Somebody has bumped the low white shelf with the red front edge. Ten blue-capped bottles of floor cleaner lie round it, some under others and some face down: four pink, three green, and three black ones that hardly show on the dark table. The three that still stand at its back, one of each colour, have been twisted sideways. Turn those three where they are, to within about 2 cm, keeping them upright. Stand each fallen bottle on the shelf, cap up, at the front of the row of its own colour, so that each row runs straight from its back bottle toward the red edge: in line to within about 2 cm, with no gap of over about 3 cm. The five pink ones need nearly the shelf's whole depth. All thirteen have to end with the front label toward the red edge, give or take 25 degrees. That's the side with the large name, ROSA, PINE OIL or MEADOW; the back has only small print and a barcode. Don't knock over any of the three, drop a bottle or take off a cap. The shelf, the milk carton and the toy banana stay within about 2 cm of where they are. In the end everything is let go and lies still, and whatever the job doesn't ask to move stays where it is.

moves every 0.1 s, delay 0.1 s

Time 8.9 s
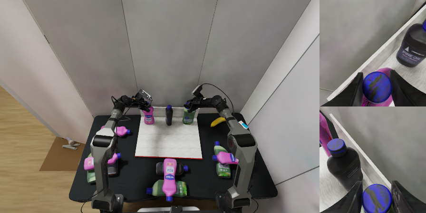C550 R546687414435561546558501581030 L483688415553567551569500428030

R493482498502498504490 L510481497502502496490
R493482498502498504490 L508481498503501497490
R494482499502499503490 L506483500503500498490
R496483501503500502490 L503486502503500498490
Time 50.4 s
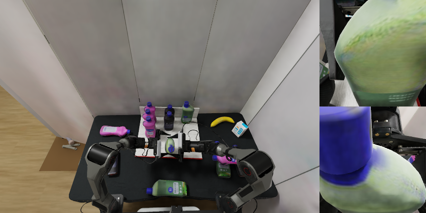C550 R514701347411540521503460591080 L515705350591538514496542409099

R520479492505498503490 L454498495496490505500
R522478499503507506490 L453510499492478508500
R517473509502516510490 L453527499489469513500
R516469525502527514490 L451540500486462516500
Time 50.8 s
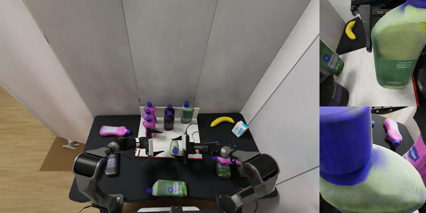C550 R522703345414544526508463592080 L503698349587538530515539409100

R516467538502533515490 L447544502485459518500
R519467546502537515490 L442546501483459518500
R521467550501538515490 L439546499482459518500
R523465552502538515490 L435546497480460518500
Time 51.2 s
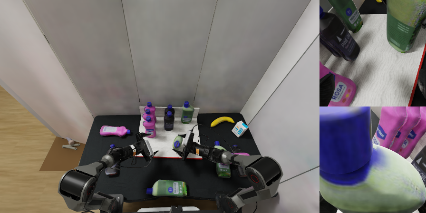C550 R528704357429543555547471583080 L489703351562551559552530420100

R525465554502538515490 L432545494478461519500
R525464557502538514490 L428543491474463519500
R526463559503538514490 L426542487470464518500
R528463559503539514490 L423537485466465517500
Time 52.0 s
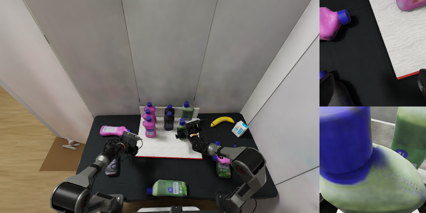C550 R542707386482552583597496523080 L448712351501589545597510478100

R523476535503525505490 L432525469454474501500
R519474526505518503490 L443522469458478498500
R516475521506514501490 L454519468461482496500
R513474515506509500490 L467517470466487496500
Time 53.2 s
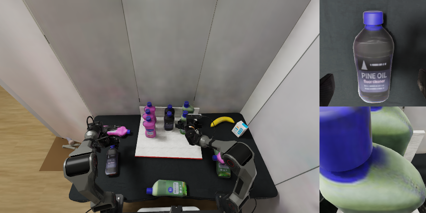C550 R548705395502553585600500498080 L424717347503600492598499518100

R501488503503500501490 L497507485492502500500
R499493501 L498505490496502500500
R499498500 L499502495
L500501498
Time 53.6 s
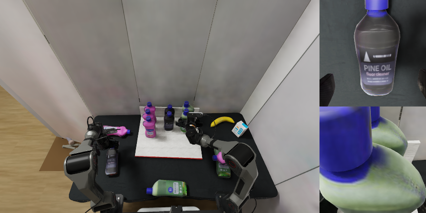C550 R548702396502551586600501498080 L424718343503599485599500516100

hold
hold
R502503506 L501515498495500500500
R504505512500499500490 L501531496490500499500
R506507517499498500490 L502541495487500499500
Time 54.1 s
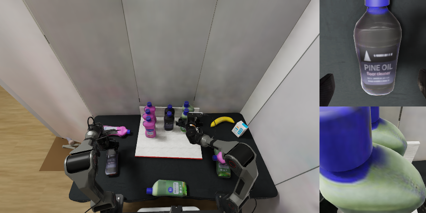C550 R549701397502550586600501497080 L423722342503598479599500516100

R506510518498498500490 L502542497489500499500
R504514514498498500490 L502534499494500500500
R501516509498498500490 L502526500
R499518505498498500490 L502520500
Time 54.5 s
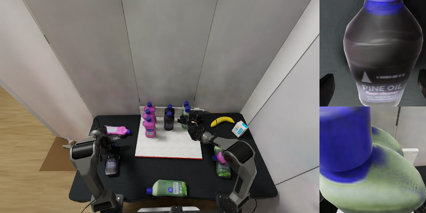C550 R552703402501550586600501498080 L424735339505595468599500515100

R497519502497498500490 L502517499
R497518500497499500521 L502511501
R498517499497499500521 L501506502
R499514499497499500516 L501503503502499501460
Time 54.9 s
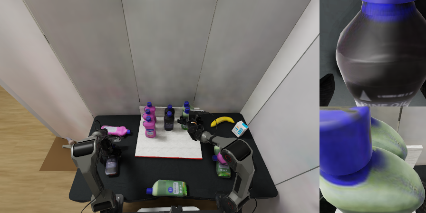C550 R551704404500549587600501499098 L424738338505595468599500515100

R499519496495499500500 L501502503502499501460
R499523494494500500500 L501502503502499501460
R500524494494500499500 L501502503502500500460
R500524493494500499500 L501502503501500500460
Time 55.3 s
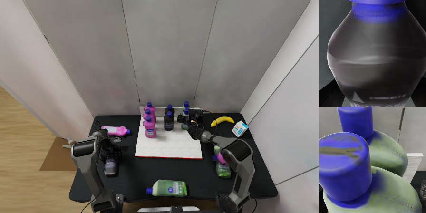C550 R551703404500548588600502499099 L424739338505595469599500516070

R500524493493499500500 L501501502501500500460
R500523494494499500500 L501501502
R499521494494499499500 L501501502
R499515488495500500500 L501496502
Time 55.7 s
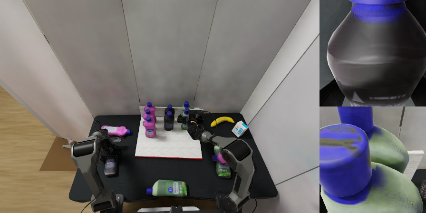C550 R551706404499550587600501500099 L424739338505595469599500516070

R499506484 L500492502
R498497472 L500478502
R496487462 L500465501
R500484461501495499500 L514459505511502497490
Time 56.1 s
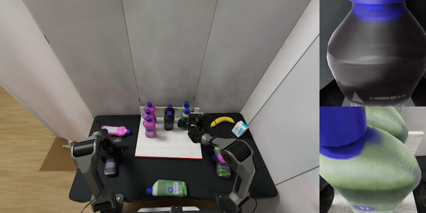C550 R551709395499554584600500500099 L424737339504595470599501516070

R505486463500490497500 L529457507519504493490
R513492468497481493500 L548461510527505489490
R518496472495473490500 L560466513531507486490
R524500472493470487500 L568467516534507485490
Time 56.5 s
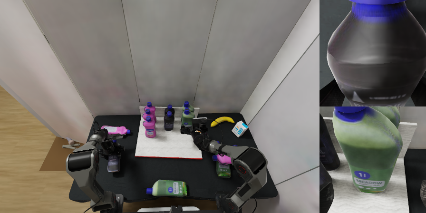C550 R555707384489558581599496516099 L436726341511599494599490510070

R527501469492469485500 L572466520536507485490
R530502464488468480500 L575464522537506486490
R534502460485468477500 L576462525538506486490
R539502455481470471500 L577460527538505486490
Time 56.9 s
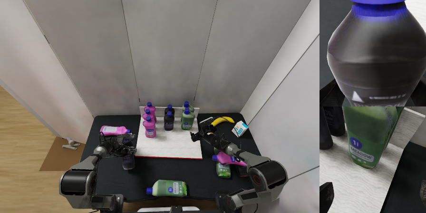C550 R566707374474570566584483551099 L460720344525593528597476495070

R545502451479472467500 L577459529538505487490
R548498453479475464500 L576459533537502490490
R548495454479476463500 L576459536537499493490
R548495456478478462500 L576463543537494498490
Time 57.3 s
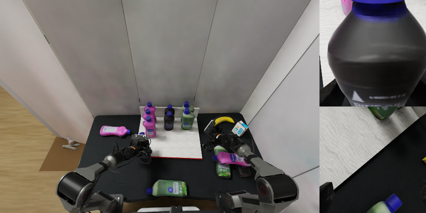C550 R580709358489591540555473579099 L485714350536575556593472478070

R549495457478479461500 L576466549536490504490
R546496461478480462500 L567468558535485506490
R543498464479481462500 L559469563534483506490
R537501473482483466500 L542474559530483505490
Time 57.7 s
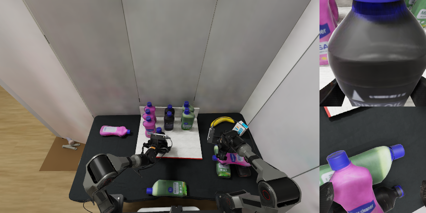C550 R595709344523596517524477594099 L508714365521556580598489481070

R532506478484485470500 L529477552525485504490
R525510483486488475500 L517478541520488503490
R520511487488491479500 L512476533517491501490
R513506493493494487500 L509473522513494499490
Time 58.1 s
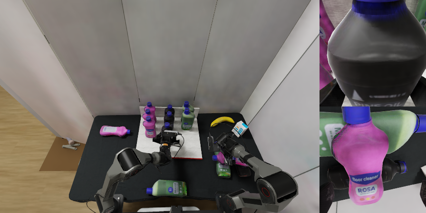C550 R604712339548587509503488599099 L514717378506542590600502493070

R508502497497497493500 L507470514510497497490
R504500499499499497500 L506470510508498497490
R502500499 L506470509507499496490
R502500498 L506469509507499496490
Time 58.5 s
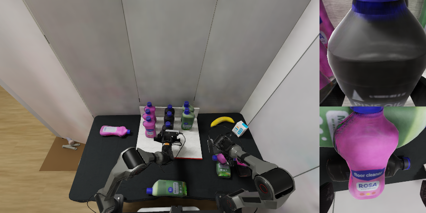C550 R605712339551585508501490599099 L514718379503540591600503495070

R502500498 L506469509507499496490
R502500498 L505473508506499497490
L503479505505500497490
L501486503503500498490
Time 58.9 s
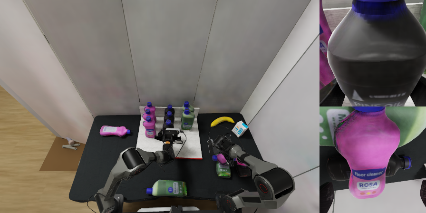C550 R605712338552585508500490600099 L516712381503536593600501496070

L501494501
hold
hold
hold
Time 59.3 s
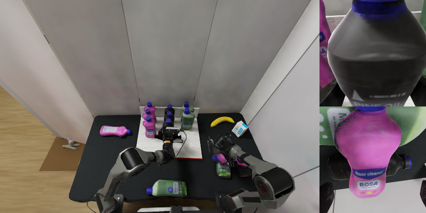C550 R605712338553585508500490600099 L516710381504535594600501496070

R506514497495503501500 L503504505
R513529493490505502500 L505507511
R515534492490505503500 L506512515
R513533494492504504500 L505518517
R510527498497502504500 L503522513
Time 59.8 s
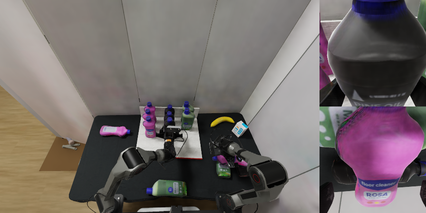C550 R610722336553585495506502600099 L518710385504532595600499496070

R509523500499501503500 L502522509
R507516501 L501522505
R506512502 L501522502
R503507503 L501520501497500500530
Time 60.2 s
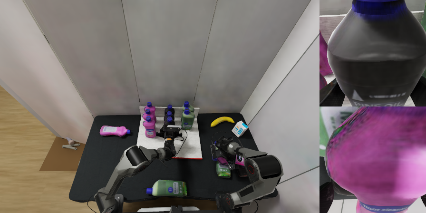C550 R613728335551585493507504600099 L518715388504533594600500496070

R501504503 L499519501497500501530
R500502502502500501460 L499515500497500501524
R500501502501500501460 L497524497495501502505
R500501502501500501460 L496528495493500502500
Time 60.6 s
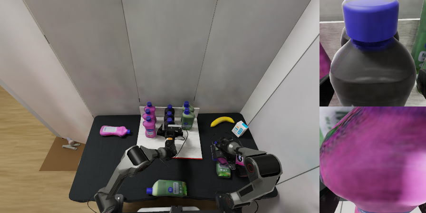C550 R613728336551586494506503600066 L519712389504529596600498496099

R500500500500501501460 L495529495493500503500
R500500500501501501460 L495529495492500503500
R500500500501501501460 L495530495492500503500
L495529495492501503500
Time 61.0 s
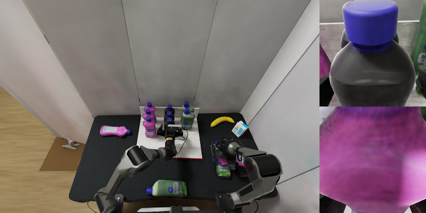C550 R613728336551586494506503600065 L519713389504529596600498496099

L496525495493501503500
L497518496495500502500
R499496500 L498507492
R499491500 L498500487
